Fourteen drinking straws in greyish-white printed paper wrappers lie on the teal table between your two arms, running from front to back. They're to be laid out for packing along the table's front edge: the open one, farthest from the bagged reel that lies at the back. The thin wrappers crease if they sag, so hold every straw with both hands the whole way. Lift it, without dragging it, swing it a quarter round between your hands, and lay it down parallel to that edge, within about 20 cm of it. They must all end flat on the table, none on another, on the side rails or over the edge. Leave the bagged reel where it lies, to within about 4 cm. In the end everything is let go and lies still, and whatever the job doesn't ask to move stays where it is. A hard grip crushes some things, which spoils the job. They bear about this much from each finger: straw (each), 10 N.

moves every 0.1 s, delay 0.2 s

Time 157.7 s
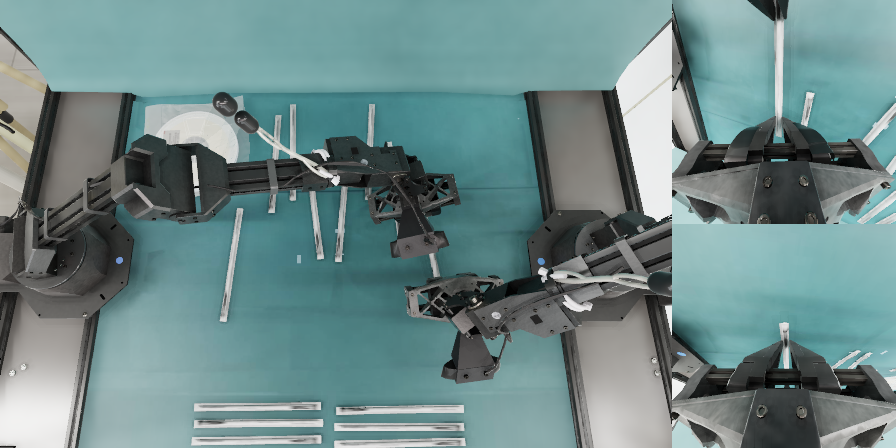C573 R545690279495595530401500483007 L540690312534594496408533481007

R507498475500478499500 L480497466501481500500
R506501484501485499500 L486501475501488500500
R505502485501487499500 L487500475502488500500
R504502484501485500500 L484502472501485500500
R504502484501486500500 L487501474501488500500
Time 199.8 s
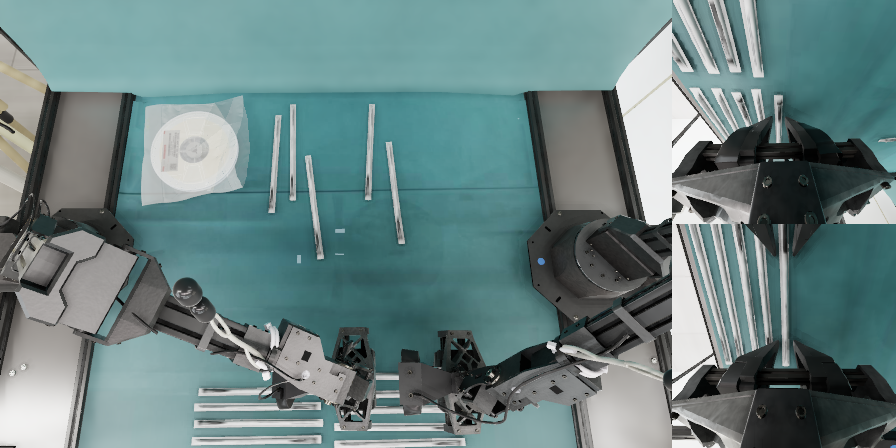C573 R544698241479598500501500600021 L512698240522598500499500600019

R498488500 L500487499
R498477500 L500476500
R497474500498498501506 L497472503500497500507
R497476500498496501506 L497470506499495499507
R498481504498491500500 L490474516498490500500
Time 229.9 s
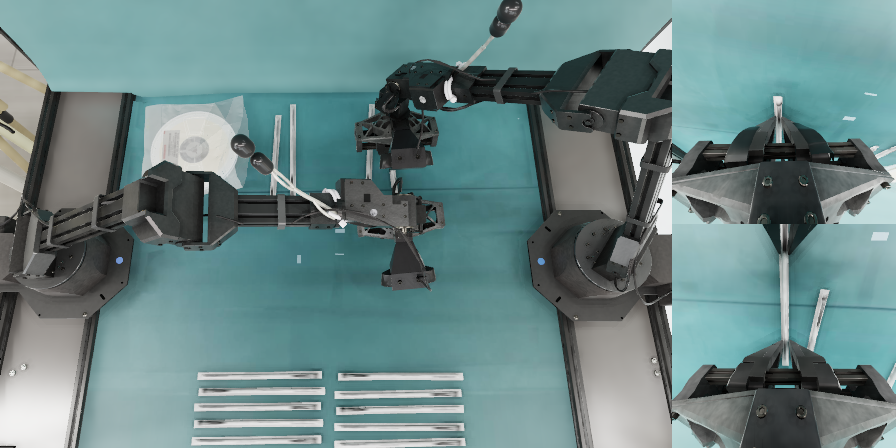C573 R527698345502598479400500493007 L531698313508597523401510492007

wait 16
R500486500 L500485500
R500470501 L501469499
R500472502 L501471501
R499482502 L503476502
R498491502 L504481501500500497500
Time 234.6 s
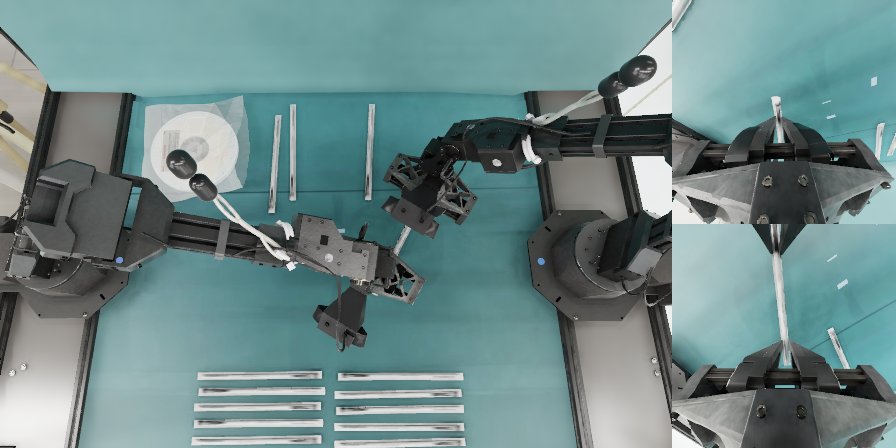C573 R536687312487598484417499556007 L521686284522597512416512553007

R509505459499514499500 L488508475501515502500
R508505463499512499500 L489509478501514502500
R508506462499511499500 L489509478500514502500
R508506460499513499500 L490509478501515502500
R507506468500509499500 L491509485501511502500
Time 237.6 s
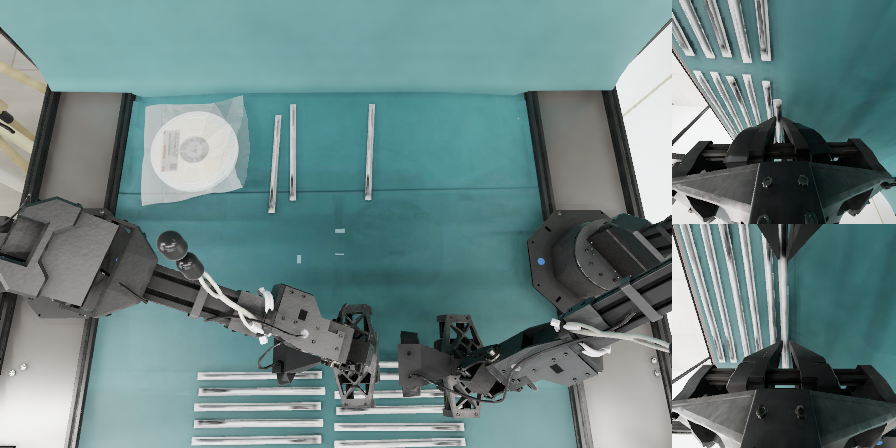C573 R543696246478598499501501600007 L514691246525596489500512599007

R502508504 L492524502502500505500
R502509505 L491524502501500505500
R502509505 L491524502501500505500
R502507504 L492519502501500504500
R503504504 L494513502501500503500
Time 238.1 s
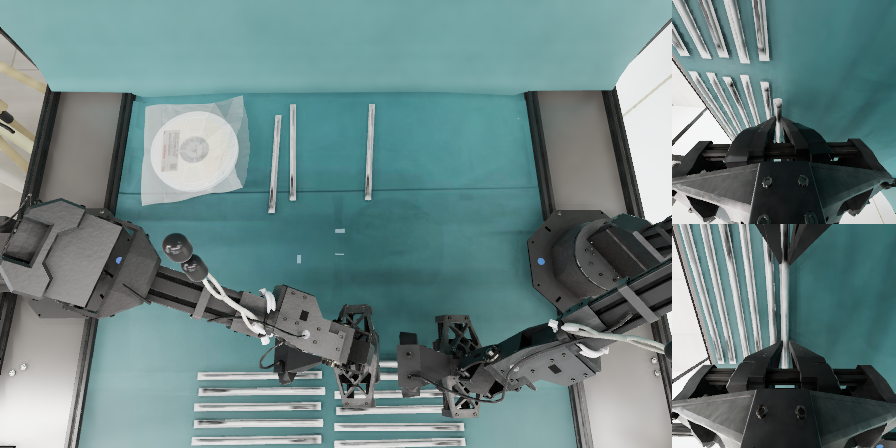C573 R542696247478598499500501600007 L514693246525596489500511599007

R503503502 L495508500
R503502501 L495505500
R503502500 L497503499
R503502499 L498502499
R502500499 L498501498
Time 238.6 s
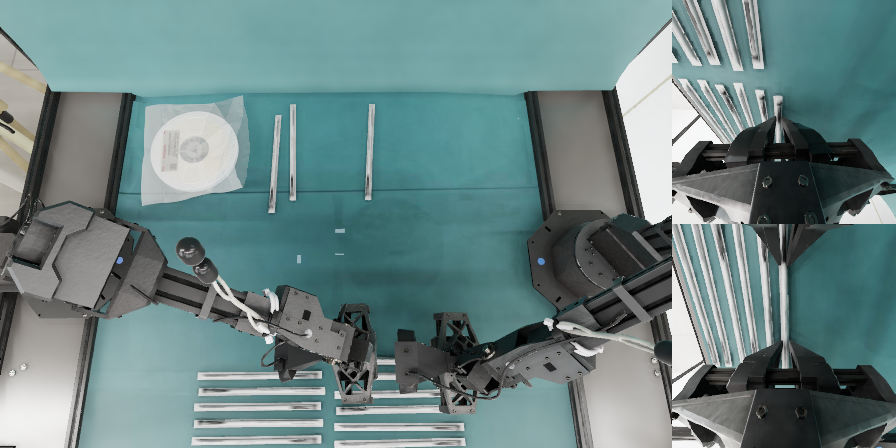C573 R542698248479598500501500600007 L513697247523597490499511599007

R502500499
hold
hold
L500498499
hold
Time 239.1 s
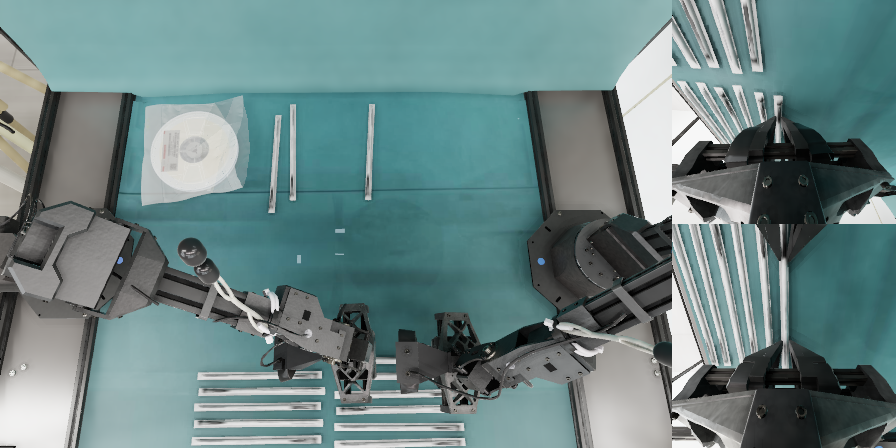C573 R543698248479598500501500600007 L513697247522597490499510599007

hold
L501499498
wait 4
R499500500500500500515 L501498500500500500515
R499499501500500500515 L501499500500500500515
R499500500500500500509 L502498500500500499509
L503498501
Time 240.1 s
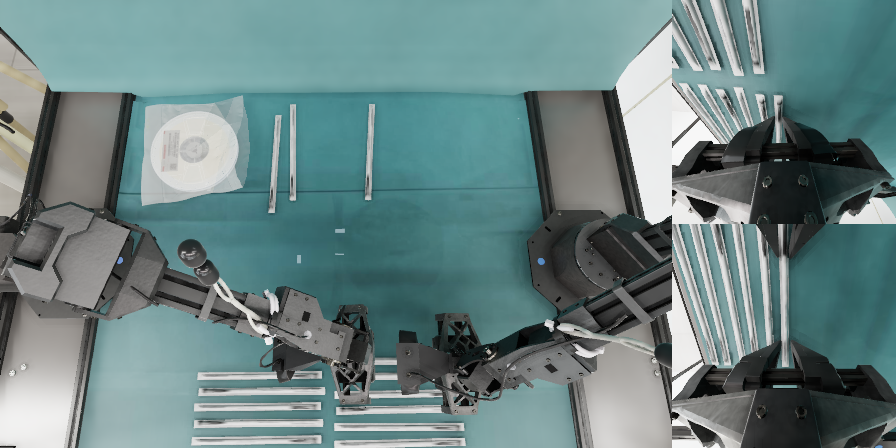C573 R543698248479598500500500600016 L512698247521597490499510599015

L502499502
hold
L502499502
R499488500 L501488501
R500478500 L500477501
R498475500499499501505 L498474504500498500506
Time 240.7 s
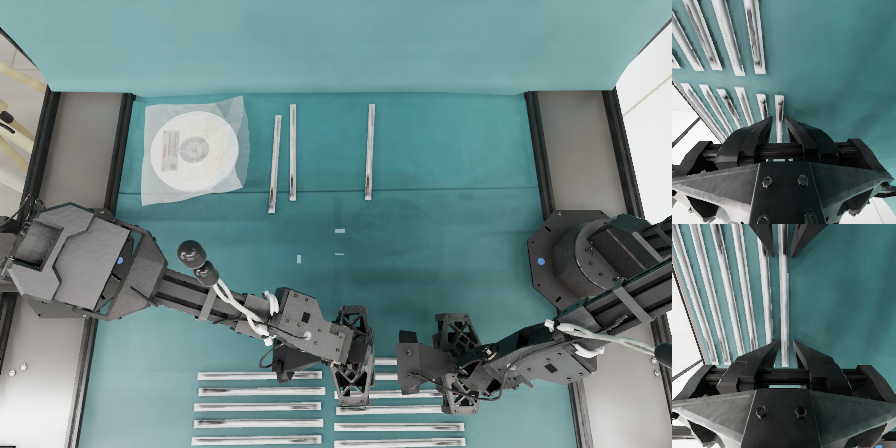C573 R543698248480598501500499600021 L512698247522597490499510599020

R497479501498497501506 L498472507500496499506
R497484505499493499500 L490475517500492500500
R495486509499491498500 L480481528500489502500
R495486511499490497500 L476483535500487502500
R493489511499491497500 L475488540500487502500
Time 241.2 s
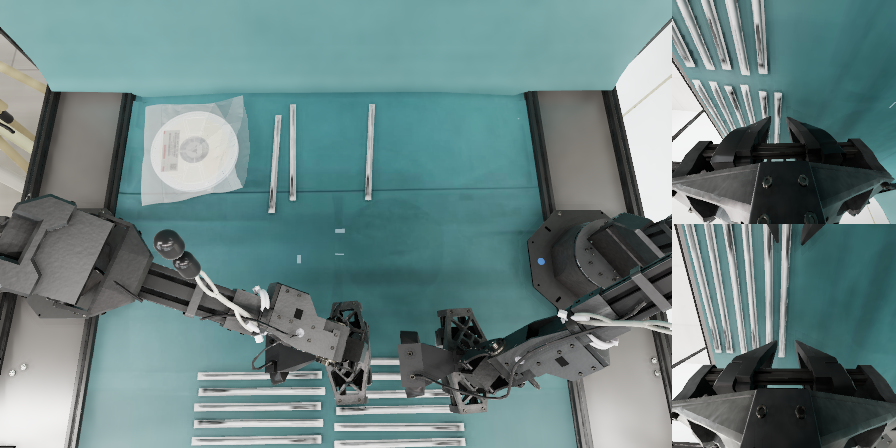C573 R544691250483599500490498599026 L508691250519598492492510599025

R493492510500491497500 L476491540500487502500
R491494510500491498500 L476494540500487503500
R493495506500494499500 L482495529500491502500
R492496507500494498500 L483496529500491502500
R490496508500492498500 L481496532500490502500
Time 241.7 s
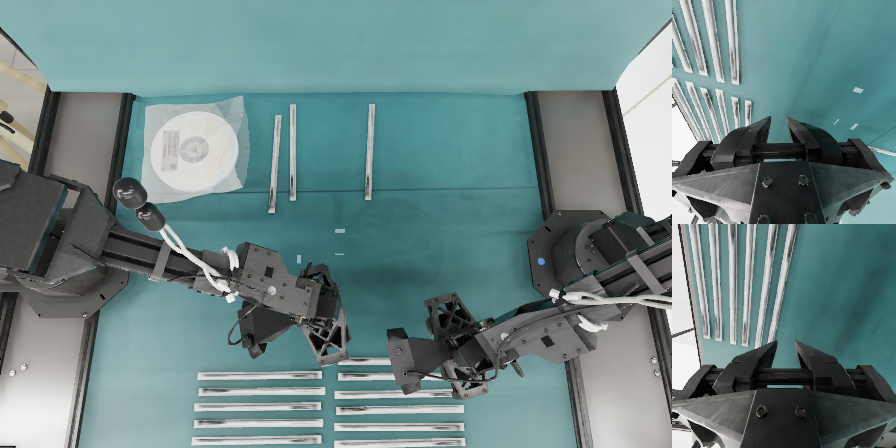C573 R543689254488599499475498597026 L499689264516599495476509597025

R488497511500491497500 L479496539500489503500
R491498509500495498500 L485496531500491502500
R489498508501495498500 L484498531500491502500
R487498508501492498500 L482498533500490502500
R485498511501491497500 L480498539499488503500
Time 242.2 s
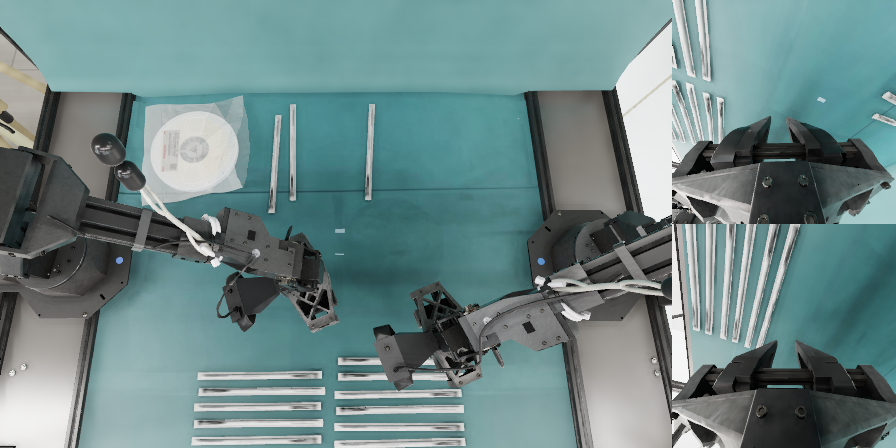C573 R539688258492600499462498592026 L491688278513599497462507592025

R488498509500494498500 L486498532499491502500
R486498510501494498500 L485499531499491502500
R483498510501492498500 L483499533499491503500
R480498513502491498500 L482499538499489503500
R485498510501495499500 L486499532499491503500
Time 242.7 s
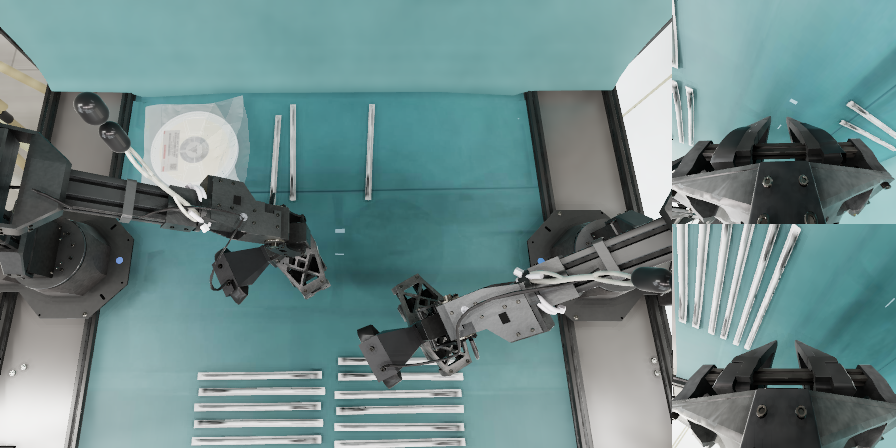C573 R535688262496600500450498587026 L486687290511599498451507587025

R483497511501494499500 L486500531499492503500
R479497514502491498500 L485499533499491503500
R475497517502490498500 L484500540499489504500
R481497513502494499500 L487500531499491503500
R479497514502494499500 L488499531499491503500
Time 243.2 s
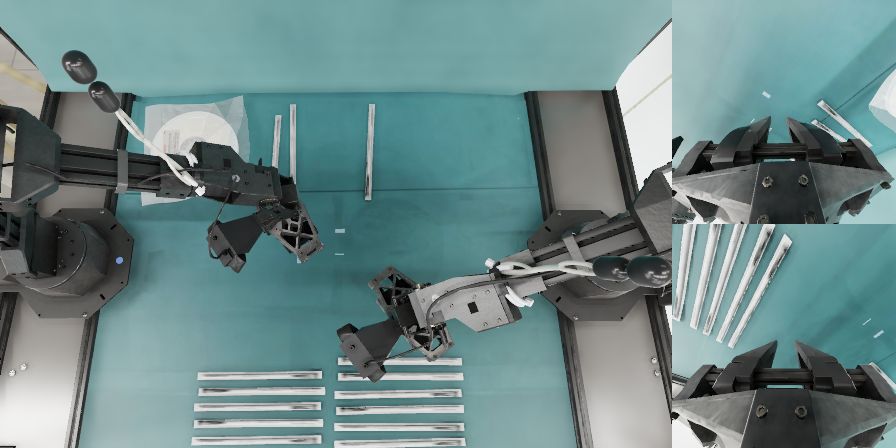C573 R526688268500600503437498578026 L481687306507600498437506578025

R474497517502491498500 L488499533498490503500
R469496522503489498500 L488498540498488503500
R477496518502493499500 L492499533499490502500
R475496519502493499500 L493501531498491503500
R471496522502491499500 L493503531497490503500
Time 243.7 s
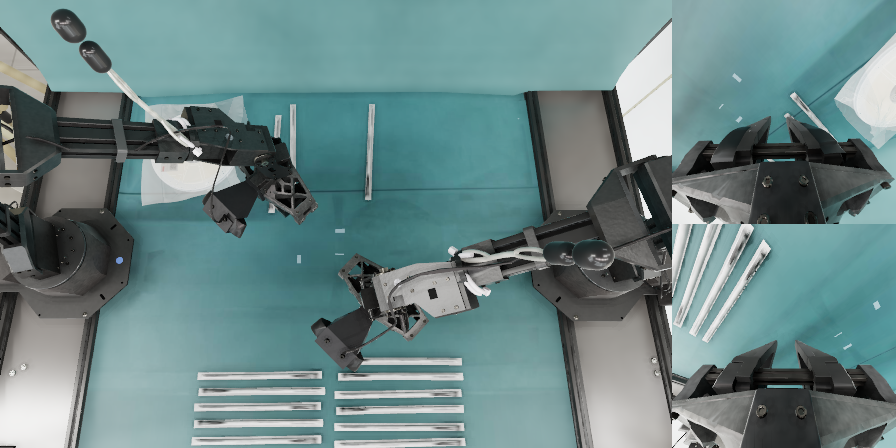C573 R517688276503600507427498568026 L476686321504600497426505567025

R466496526503490499500 L492503537497487504500
R474495521502493500500 L493503529498490503500
R475496521503493500500 L494503526498490503500
R471495523503491500500 L495504525497490503500
R467495528503490499500 L495504529497488504500
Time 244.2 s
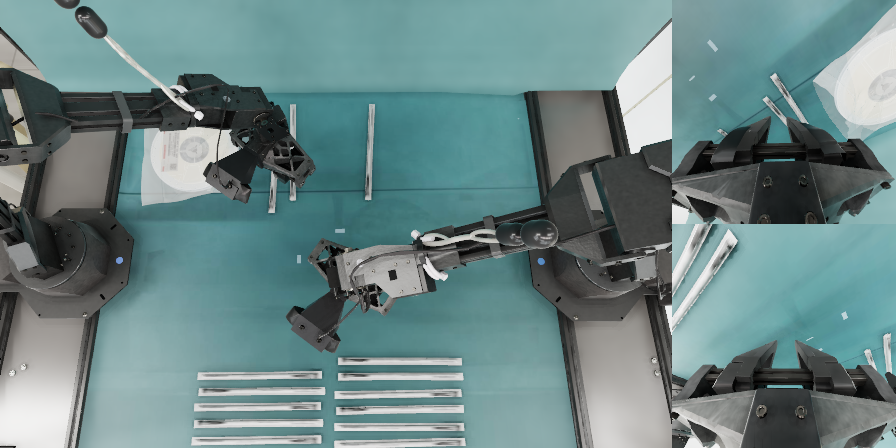C573 R507688283505599511418498557026 L474685332502600496418504557025

R476495522502494500500 L495504524497491503500
R476496523503493500500 L495506521497491503500
R472496525503491500500 L497506520497490503500
R468496530503490500500 L495507523496488503500
R477495524502494501500 L496505518497491502500
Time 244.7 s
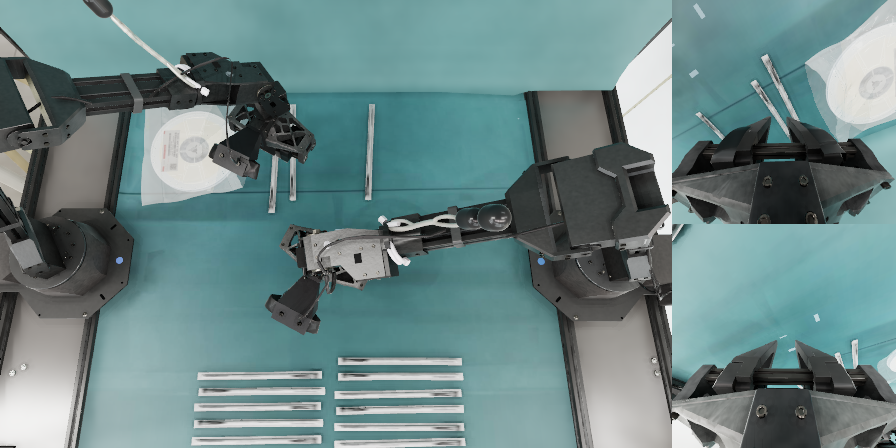C573 R496689293505599516410497544026 L473686342500600493411503545025

R478495525502494501500 L495506517497490503500
R475495527503492501500 L496506515497489503500
R470495531504490501500 L496506518497488502500
R478495525503494502500 L496505515497491502500
R479494527503494502500 L495506513497491502500
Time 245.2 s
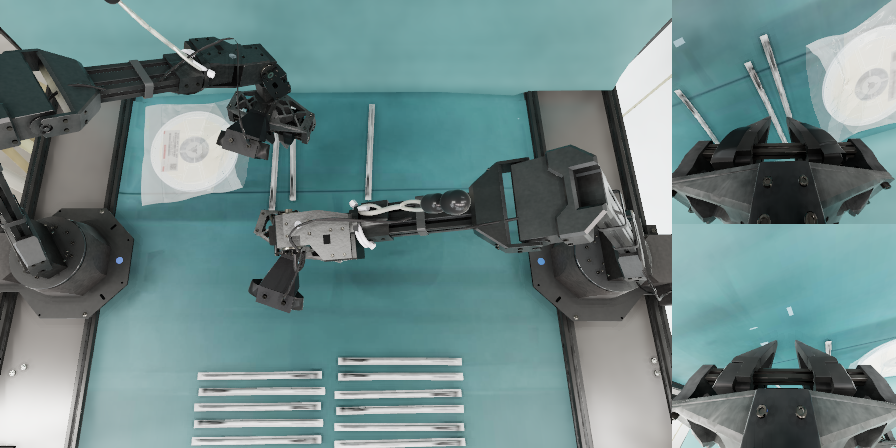C573 R485690304504598521405498530026 L472687349499599489405502531025

R476493529503491502500 L495507512496490502500
R474494532503490501500 L496507513496488502500
R479493527503494502500 L495506511497491502500
R483492525503495502500 L496504509497492501500
R484491520502494502500 L496504506497492501500
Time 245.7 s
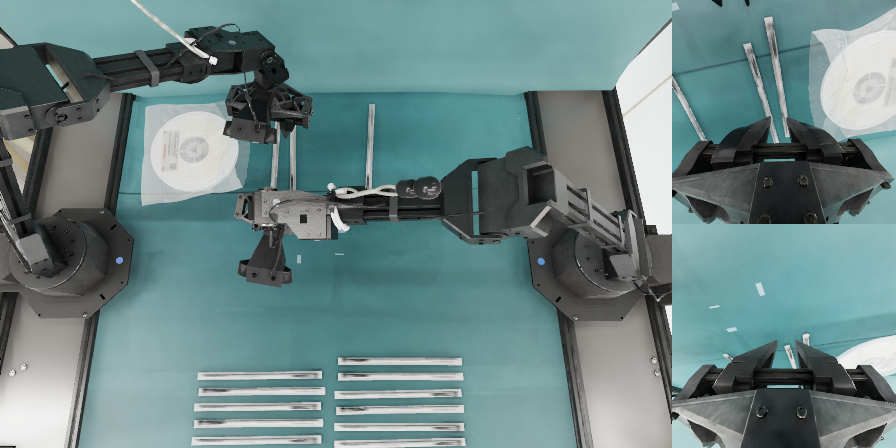C573 R475692317502597526401497516026 L470689355498599485401501516025

R486490519502495502500 L496503506497492501500
R488489518502496503500 L497503505498493501500
R490489516502497503500 L496503505498495501500
R491489513502497502500 L497503504498496501500
R492489511501498502500 L497504503498496501500
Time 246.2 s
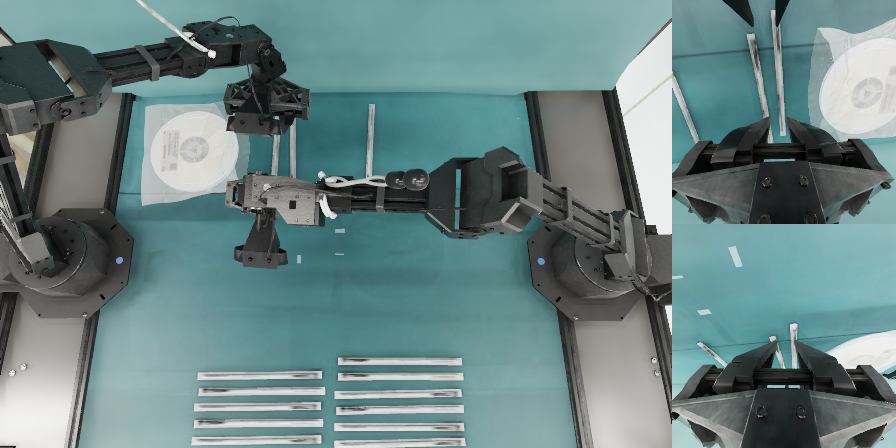C573 R471693323499596528400497508026 L470689357499599483400501508025

R493489510501498502500 L497504503498496501500
R492489511501498503500 L497503504498496501500
R493489511501498503500 L497503504498496501500
R494488508 L497502503498496501500
R495488506 L498503503
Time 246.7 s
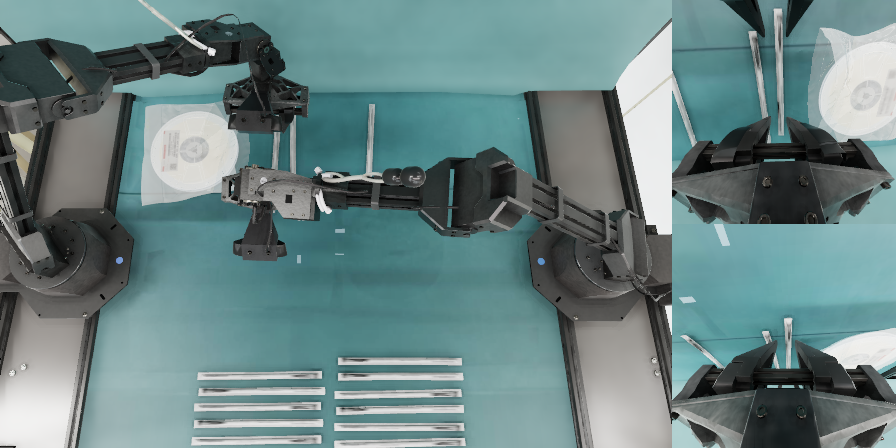C573 R468693326498595530400497503026 L469689357499598482400500504025

R496489504 L498503502
R497489503 L498503502
R497488503 L498502502
R497488503 L498502502
R497489503
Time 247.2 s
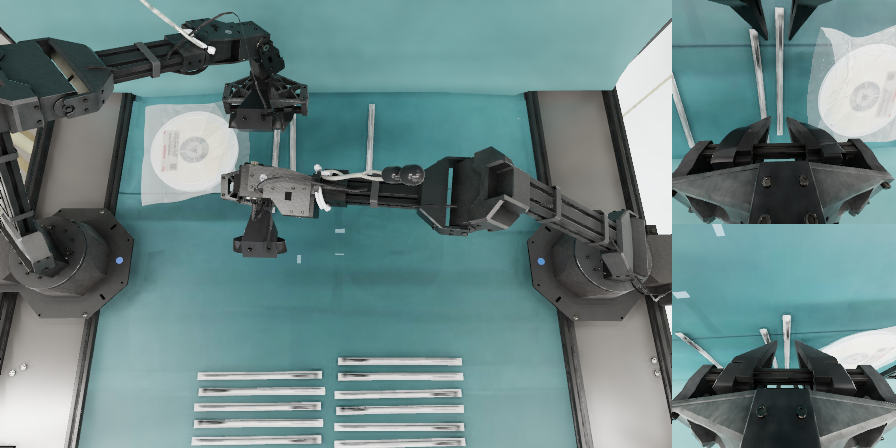C573 R468693327497595530400497502027 L469690358499598481400500502025

R497490502
R498491501
R498492500
R498493500
R500495501
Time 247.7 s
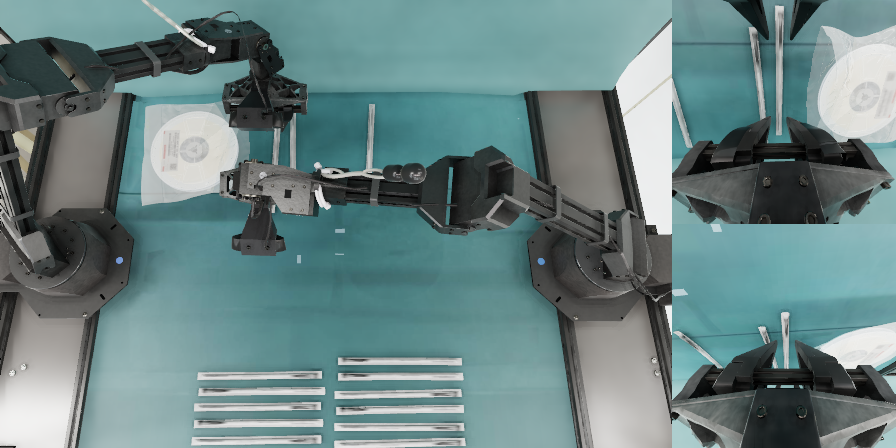C573 R467692328496595530400496502027 L468690358499598480400499501025

R500496500
hold
hold
R501502499
R501502499
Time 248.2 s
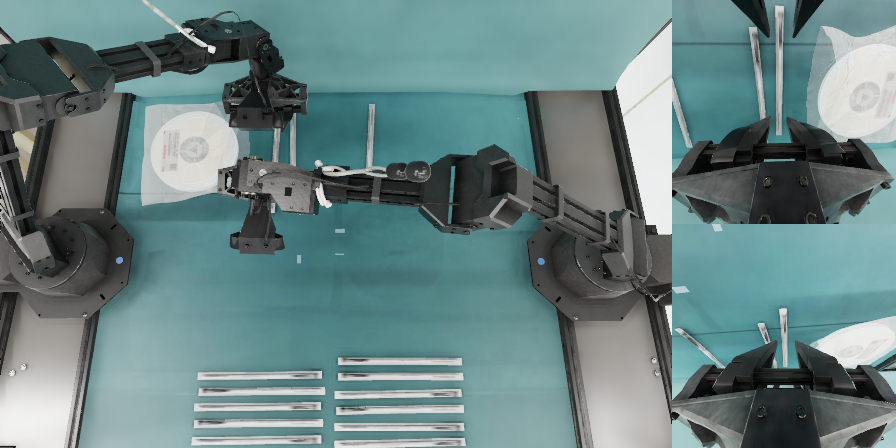C573 R467690328495595530400494502027 L468690358499598480400499501025

R501502499
R501502499
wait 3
R500508500 L500506499
R500513501 L499512499500501500500
R499515501500501500500 L499514498
R501516501 L498514497
R501518501 L498513496
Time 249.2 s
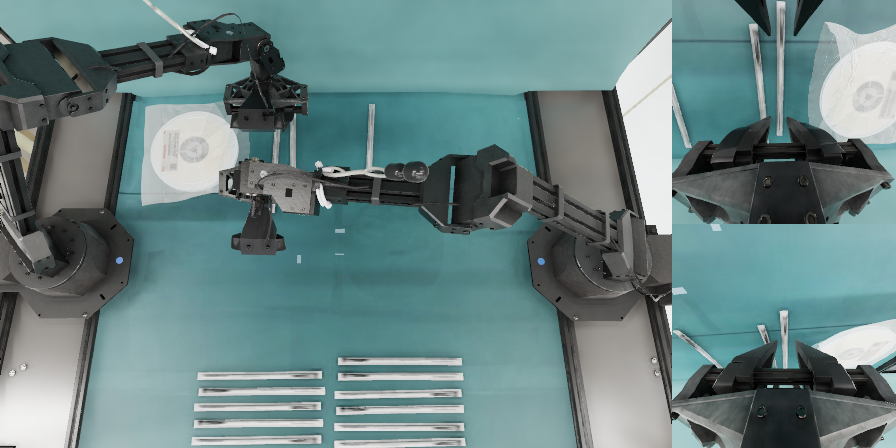C573 R467691328495595530400494502027 L469692359500598481400500501025

R502521501 L497513496
R503522501 L497512495
R504523501 L497512496
R503522501 L497512496
R503519501 L497509496
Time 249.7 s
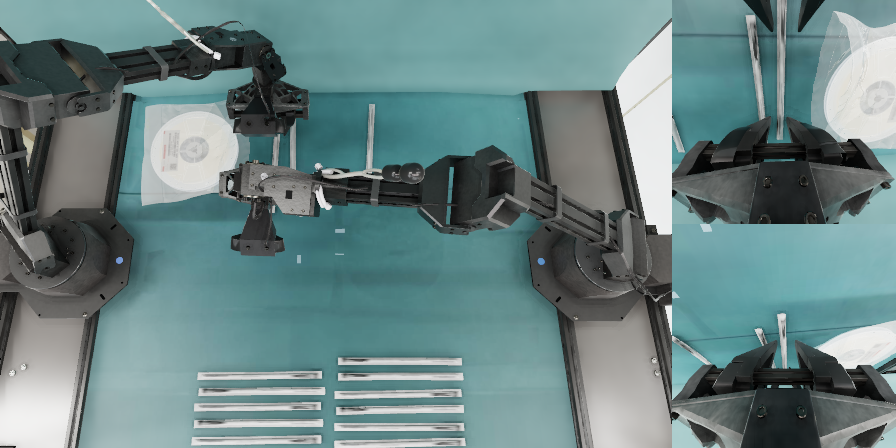C573 R466693328494595530400493502027 L469696359500598481400500501025

R503516501 L497506495
R503513501 L497504495
R503513501 L497504496
R503512501 L497503495
R503513501 L497503495
R502510501 L498502497
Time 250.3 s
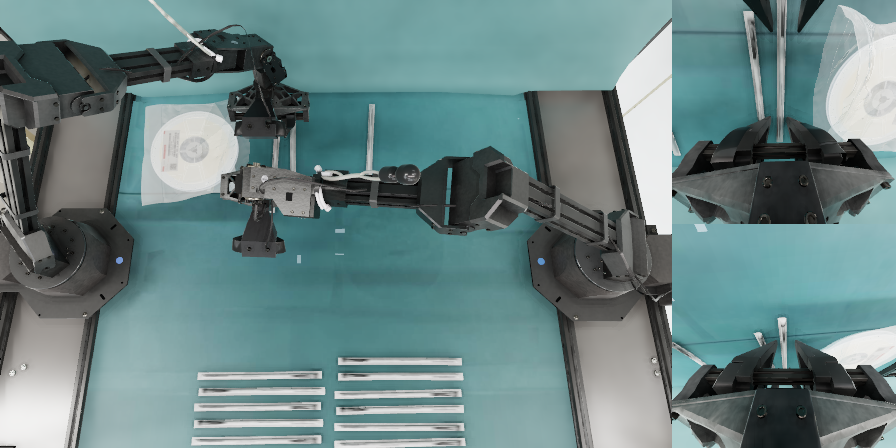C573 R466696328494595530400493502027 L469698359500598481400500501025

R501505501 L499501498
R501502501
hold
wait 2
R500501500500500499481 L500500500501500500482
R500500501500500500481 L500500499500500500482
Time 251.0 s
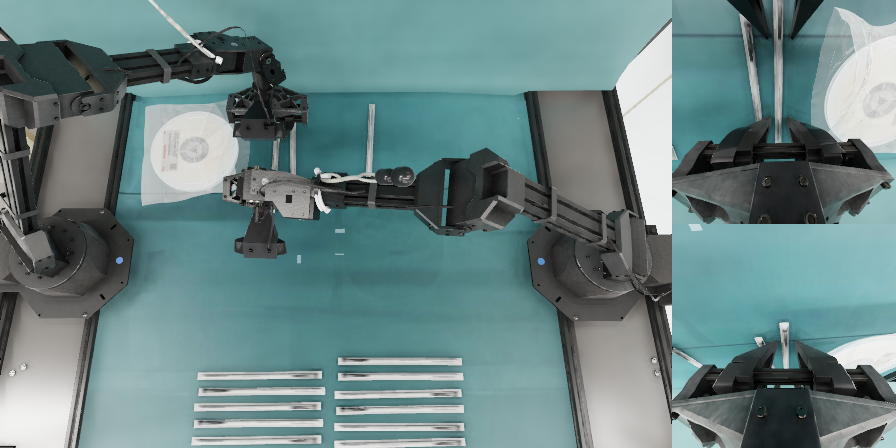C573 R467698328496595530400495503027 L468698358499598480400499501025

R500500500500500500490 L501500500500500500490
hold
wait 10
R500485500 L500485500
R500470499 L500470501
R500472500 L501472501
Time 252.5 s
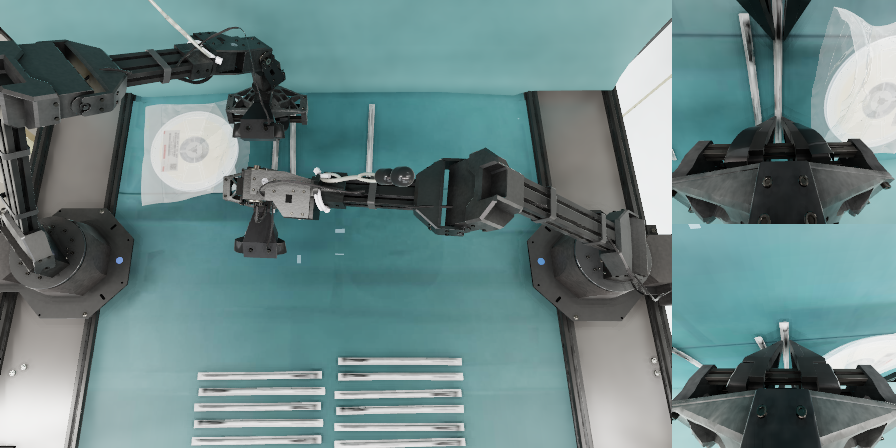C573 R467698328496595530400495503007 L468698358499598480400499501007

R497475502 L503478502502500498500
R495480502501499503500 L503487502503500498500
R495482502501499503500 L503489503503500498500
R495482501501500503500 L503489503503500498500
R495482501501500503500 L503489503502500498500
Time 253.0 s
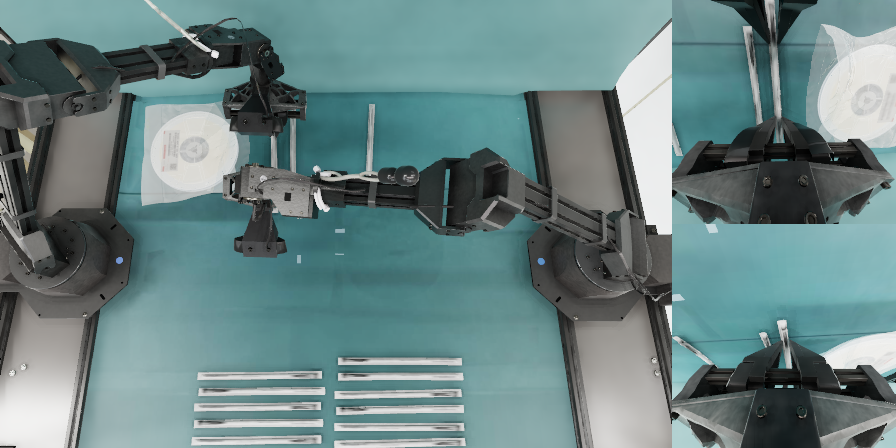C573 R468696328499595530400498503007 L467693357498598478400498501007

R495485501 L502492502
R497490500 L501496501
R498495499
R499497499
hold
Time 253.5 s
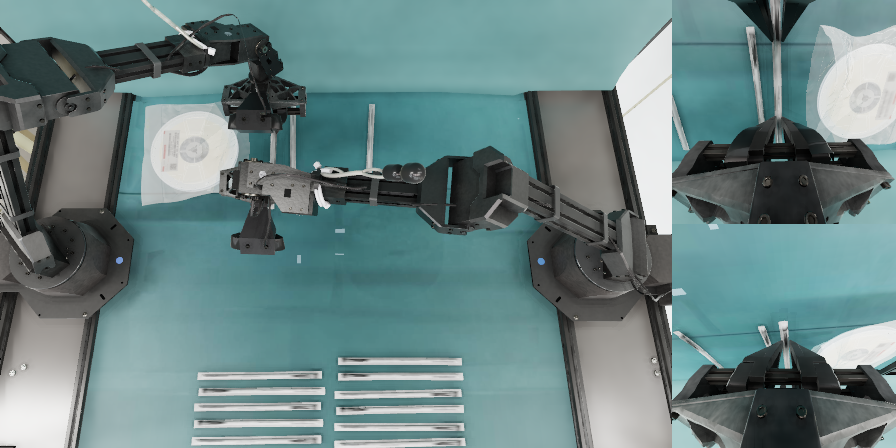C573 R467692329497595530400495503007 L468691358499598480400499501007

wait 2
R501497494500496500500 L498498495500497500500
R503496487500492500500 L497496489501493500500
R507495476500486500500 L492495476500487500500
R510496465500481499500 L489496464499483500500
R509498470500485499500 L492498468499487500500
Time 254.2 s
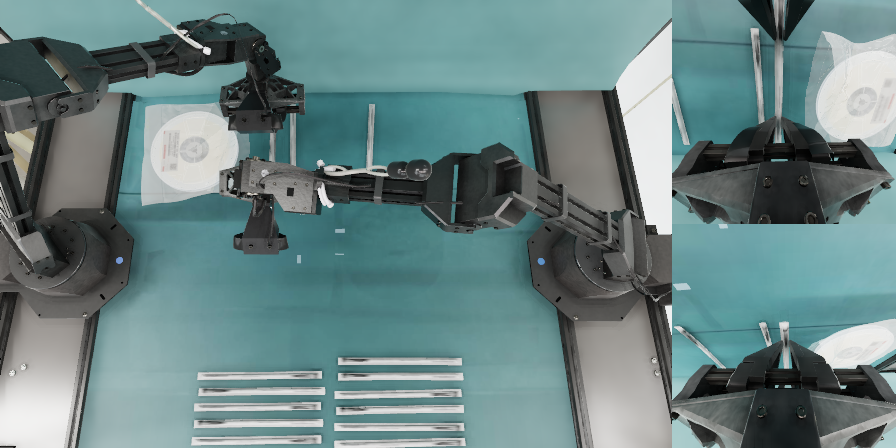C573 R468689327494595530400495497007 L467689357501598481400500494007

R509503469500486499500 L491502466499487500500
R511506467499484499500 L490504463499485501500
R511507469499485499500 L489505464499486501500
R510507467499485499500 L491506461499487501500
R511508466500485498500 L490506458498485501500
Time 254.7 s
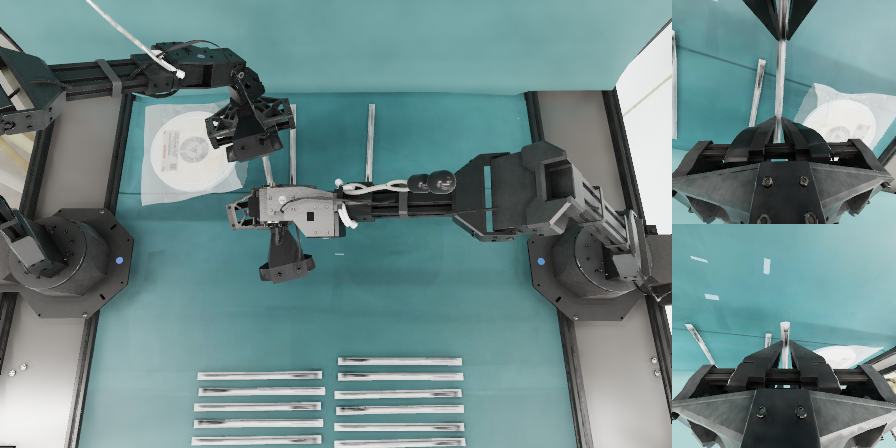C573 R471687314486595528404494473007 L464687343506598482404501471007

R511508467500485498500 L490506458498485501500
R511508467500484498500 L490507457499486501500
R510508467499484498500 L490507456499486501500
R511509467499485498500 L490507454499486501500
R510508467500485499500 L490507454499486501500
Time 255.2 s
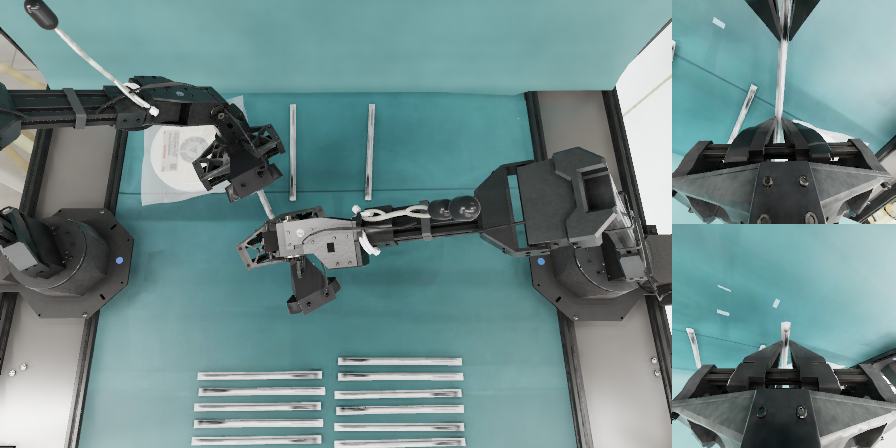C573 R474686300480595525413494451007 L461686327511598484414501449007

R509509468500485498500 L491507454499486501500
R510509469500485498500 L491508454498486501500
R508509479500490498500 L493508467499491501500
R507509481500490498500 L493507467499491501500
R507509479500488498500 L492508464499489502500
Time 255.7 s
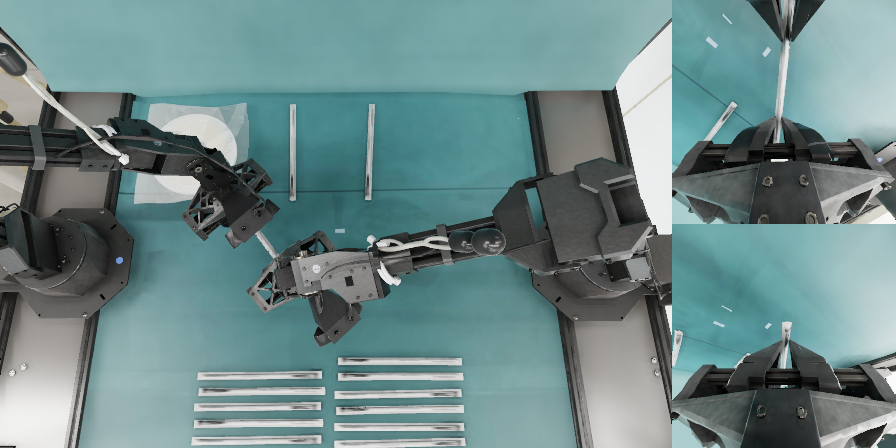C573 R476686285475595519427494432007 L458686309515598486428501431007

R508509477500488498500 L492507460499488502500
R508508475500487499500 L492508457500488501500
R507508476500487499500 L493507457500488501500
R507509482500489498500 L494508465500491501500
R506509482500489499500 L494507465500491501500
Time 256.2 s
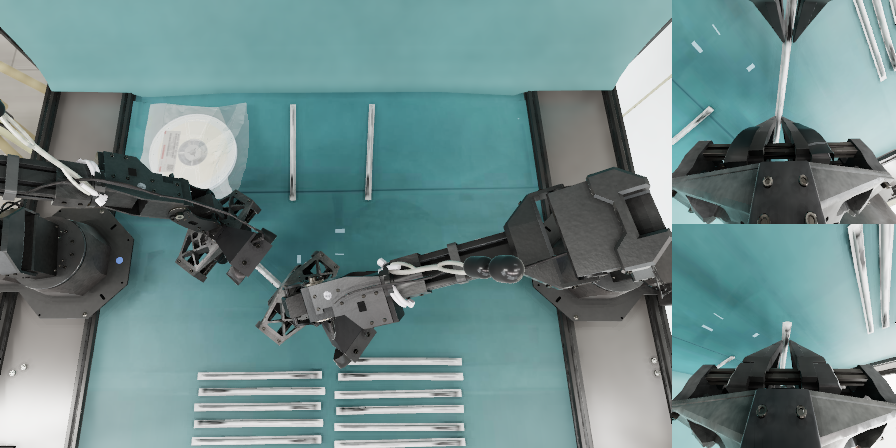C573 R478686272471595513444494418007 L456686291518598489446500416007

R505510482500488498500 L494507464501488501500
R504509487500491499500 L495507471501492501500
R504508485500490499500 L496507469501493501500
R504508485501488499500 L496507467501489501500
R504508488501491499500 L498507474501493500500
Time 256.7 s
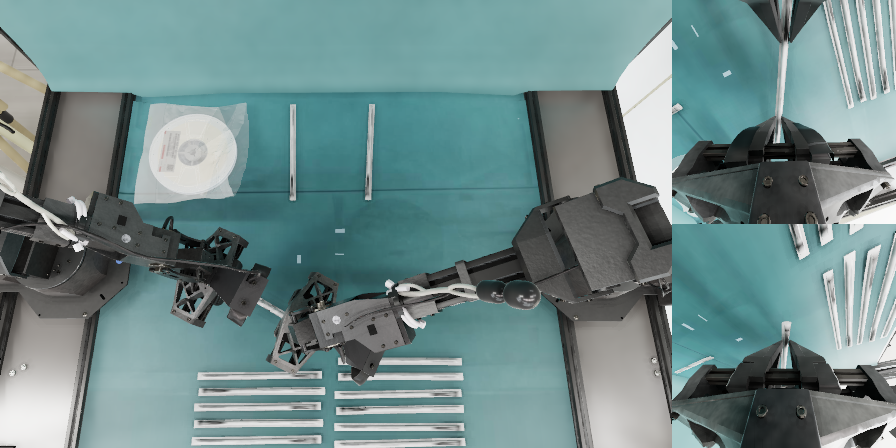C573 R480686264470595508458494410007 L454686278519598491460499409007

R504510485500491498500 L500508471501493500500
R506513483500488498500 L501509469501489500500
R505512487500491498500 L501510475501493501500
R504516486500490498500 L501513473501493501500
R505520485500488497500 L501517471502489501500
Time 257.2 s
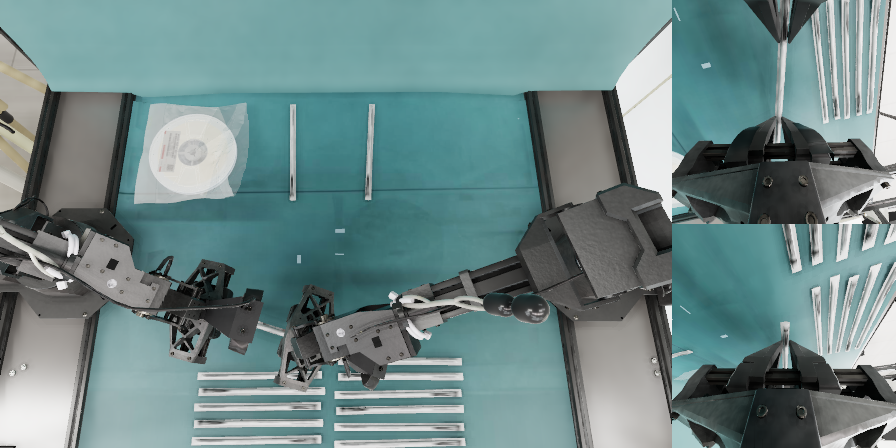C573 R480686256468595503474494404007 L452686265521598494477498403007

R504520486500490498500 L501515475502492501500
R505522486501491497500 L502514476502493501500
R505524488501490497500 L502514479502491501500
R505525490501490496500 L501514479502492501500
R504522490500492497500 L501513482502494501500
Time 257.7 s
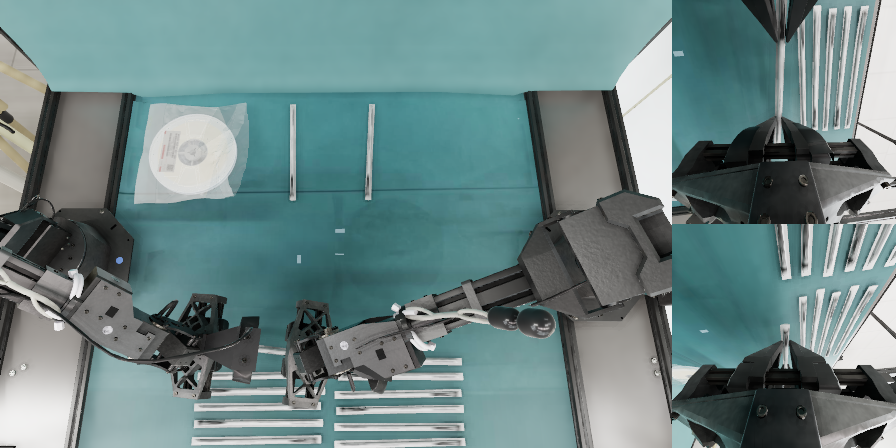C573 R480686250467594498491494401007 L452689253521598496494498400007

R504520494500496497500 L501512490502497501500
R503524498500498497500 L501515496
R503527500501500497500 L500518500
R504528501501500496500 L501519501
R504527501501501496500 L501519503
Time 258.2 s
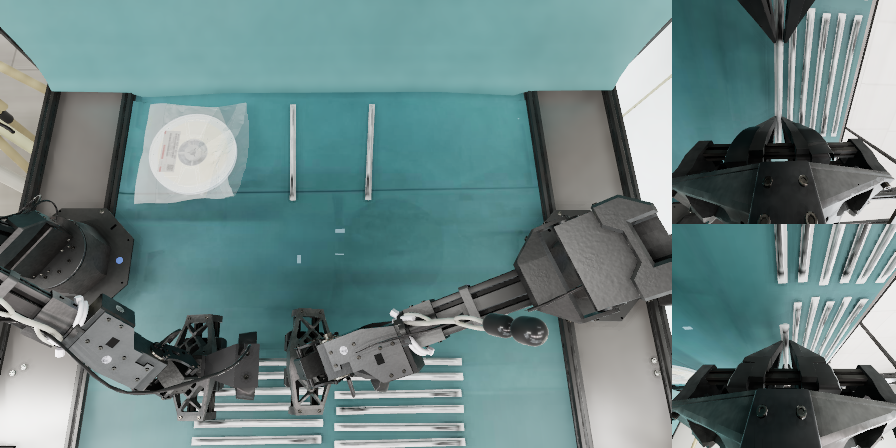C573 R480689247467594494500494400007 L452691247522598498502498400007

R504527503501501497500 L500519504
R504528503501501497500 L499519504502501502500
R504527503500501497500 L499519505502501502500
R504525504501501497500 L498517506503501502500
R505523505501501496500 L498515507503501502500
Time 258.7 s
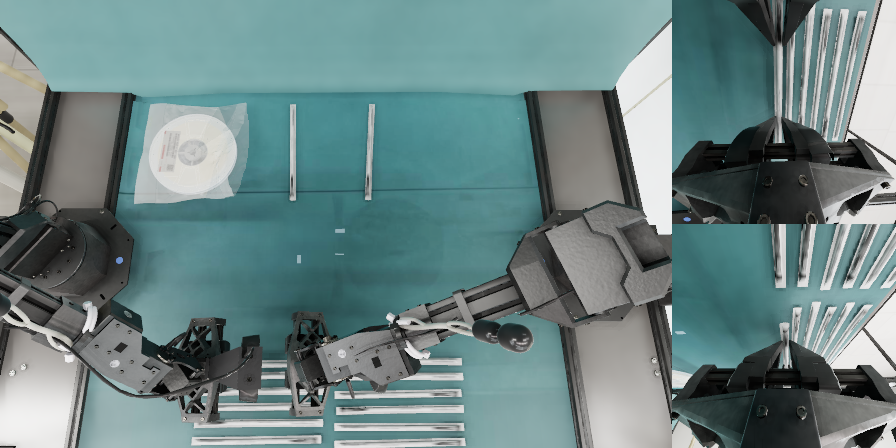C573 R480692246467594494501494400007 L453694246522598497502497400007

R506521505501501496500 L498512506503501501500
R506520505501501496500 L497512506502501502500
R506521505501501496500 L498512505502501502500
R506520505501501496500 L497512505502501502500
R505516505501501497500 L497510506502501502500
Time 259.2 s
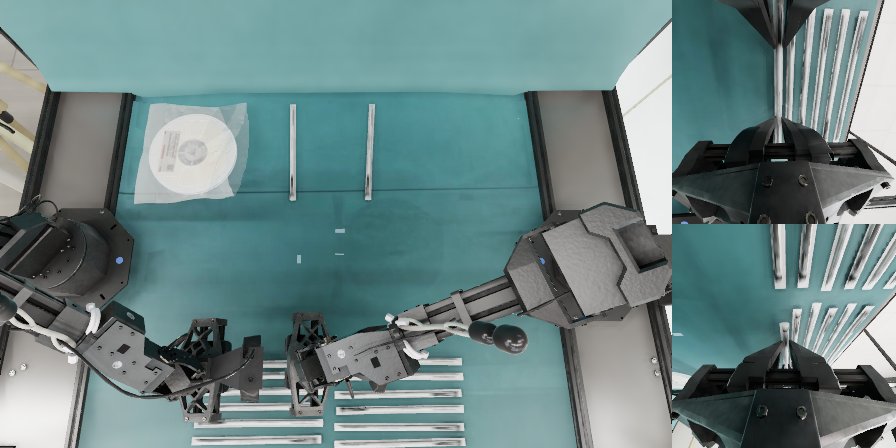C573 R480694246467594494501494400007 L453695246522597498501497400007

R504511504 L497507505
R504507501 L497504502
R504504499 L497502501
R504503498 L497501500
R502501498 L498501500
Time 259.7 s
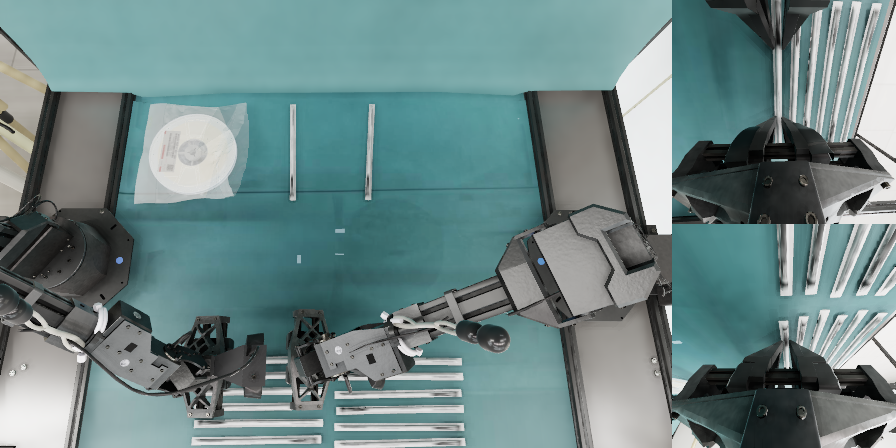C573 R480697247469595495500495400007 L453697247521598499501499400007

R502502498 L498501500
R502502498
R502501498
R501499498
R501499498
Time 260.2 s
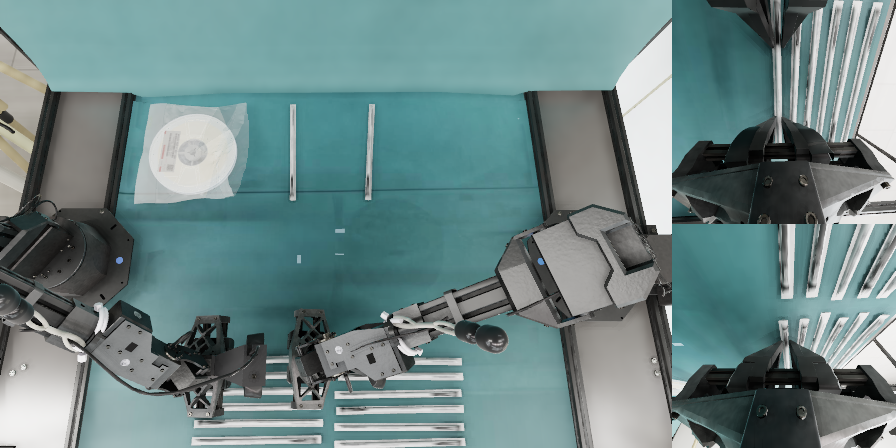C573 R481698247470595495500495400007 L453698248521598499501499400007

R500500498
R500500498
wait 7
R500499499500500500514 L501500500500500500515
R499499500500500500514 L501500500500500500515
R499499502500500500509 L501499500500500499509
R498499503 L502499500
R498499503 L502499500
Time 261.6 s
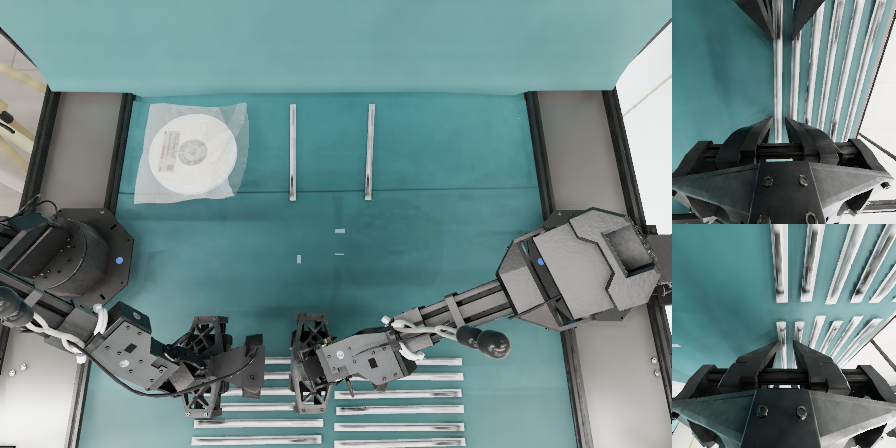C573 R482698246470595495501495400020 L452698247520598500501499400020

R498499504
R498498503
R498488504 L501488500
R499478502 L502477500
R498472503500502501506 L502472504499502500506
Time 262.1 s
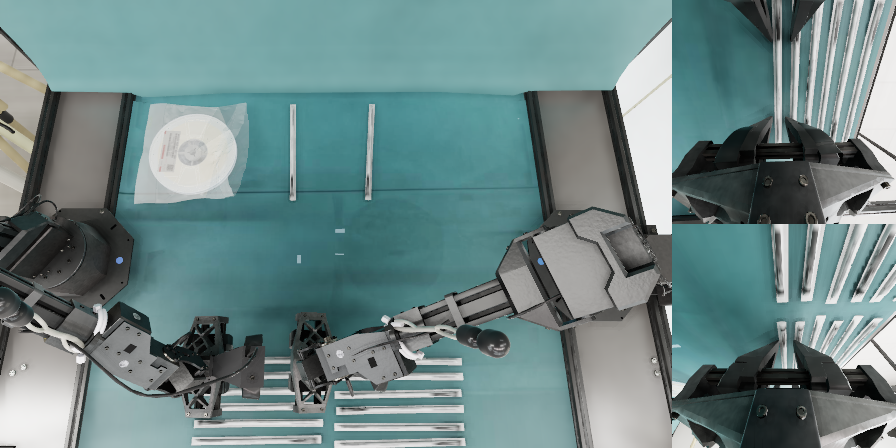C573 R482698247471595495500495400020 L452698248520598500501500400020

R496468503499504503506 L505473506498505499506
R497473510499510504500 L509479520498509499500
R497477517500514504500 L510484533499512499500
R499483520501514503500 L508490536499511500500
R501487522501513503500 L506493537499511500500
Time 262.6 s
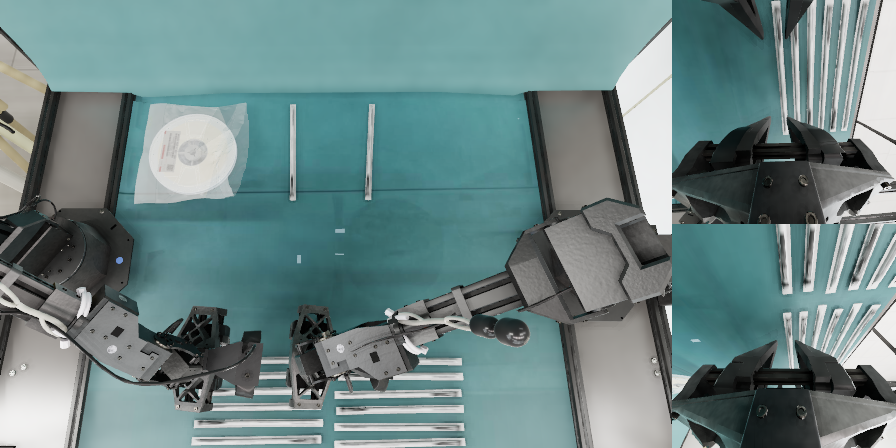C573 R482691251470595499489495401026 L453690254519598498487500401025

R502489523501514503500 L506495538499512500500
R501489522501512503500 L506496537499510500500
R500490523501512502500 L506496537499510500500
R500490524500513502500 L506496538499511500500
R500491524500513502500 L506496538499510500500
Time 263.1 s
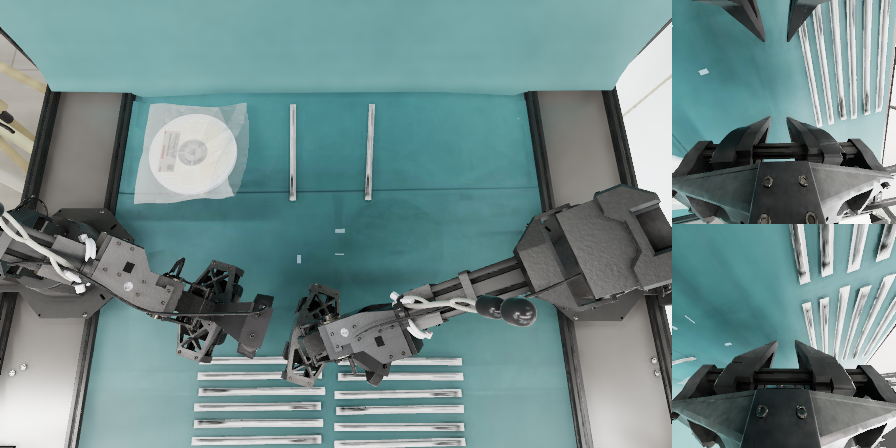C573 R482690261470595507468496405026 L455689270516599495467500406025

R501491526501512502500 L507497540499510500500
R500491527501512502500 L507496541499510500500
R501492528501513502500 L509496542499511500500
R500491519501509502500 L508496529499506499500
R501492519501509502500 L510497529499506499500
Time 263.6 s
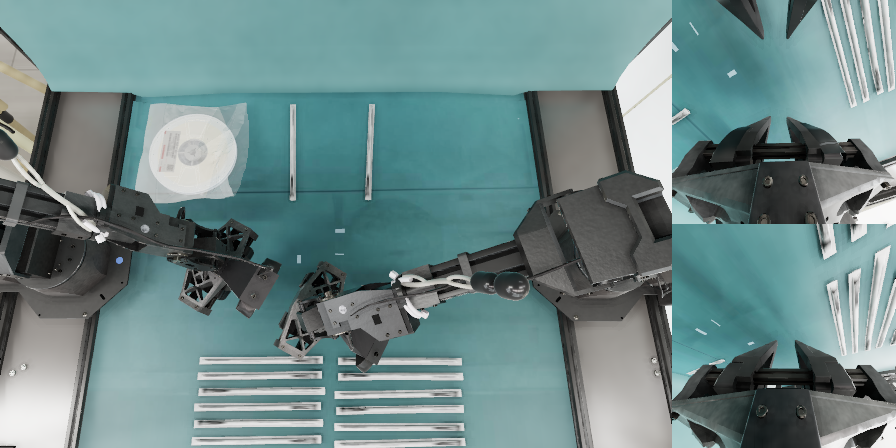C573 R482690273471595514449497414026 L456688288513599492448500415025

R500491522501510502500 L511497532500509500500
R500491528501512502500 L513497541500511500500
R500491522501509502500 L511497532500506500500
R499491522501509502500 L511497531500507500500
R498491523501510502500 L512497534500510500500
